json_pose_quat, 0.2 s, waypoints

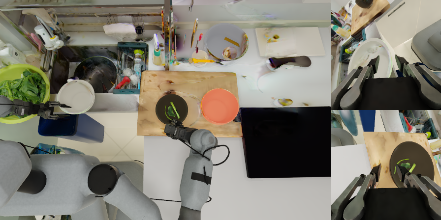R 249 -444 100, 41 42 -81, 91 -29 30, 45. L 341 96 88, 11 -69 -71, -87 27 -40, 44. Camera 39 -426 1109, 28 -1 -96, -2 -100 0
{"right": {"position": [0.249, -0.444, 0.100], "rotation": [0.039, -0.742, -0.596, -0.305], "gripper": 0.045}, "left": {"position": [0.341, 0.096, 0.088], "rotation": [0.148, 0.492, -0.783, 0.349], "gripper": 0.044}}

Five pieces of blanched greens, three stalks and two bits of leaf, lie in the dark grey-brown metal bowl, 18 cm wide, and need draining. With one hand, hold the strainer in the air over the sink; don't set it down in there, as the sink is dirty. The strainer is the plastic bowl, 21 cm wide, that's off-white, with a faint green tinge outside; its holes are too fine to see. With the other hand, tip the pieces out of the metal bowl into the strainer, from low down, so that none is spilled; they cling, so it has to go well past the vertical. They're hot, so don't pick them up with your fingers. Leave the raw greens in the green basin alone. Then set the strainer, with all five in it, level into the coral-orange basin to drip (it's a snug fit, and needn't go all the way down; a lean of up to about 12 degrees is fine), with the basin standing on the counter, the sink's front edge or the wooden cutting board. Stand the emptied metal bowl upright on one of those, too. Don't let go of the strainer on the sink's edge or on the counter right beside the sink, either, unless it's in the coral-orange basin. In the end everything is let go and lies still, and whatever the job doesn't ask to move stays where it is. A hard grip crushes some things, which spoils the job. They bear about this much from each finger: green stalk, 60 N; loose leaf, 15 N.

{"right": {"position": [0.254, -0.439, 0.093], "rotation": [0.040, -0.742, -0.595, -0.306], "gripper": 0.044}, "left": {"position": [0.341, 0.087, 0.078], "rotation": [0.148, 0.493, -0.783, 0.349]}}
